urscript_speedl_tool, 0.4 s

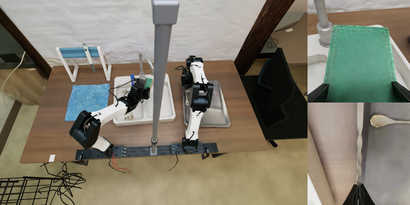R 237 873 589, -2 100 -4, 100 2 -2, 4. L -48 806 544, 31 50 81, 95 -15 -27, 57. Camera 999, 1 88 48, 100 -1 0

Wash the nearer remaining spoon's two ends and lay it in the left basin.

speedl(in_tool([0.035, -0.138, -0.025, -0.02, 0.02, -1.82]), a=5) # right
rq_move(255) # right
speedl(in_tool([0.001, 0.001, 0.000, 0.00, 0.00, 0.00]), a=5) # left
rq_move(212) # left
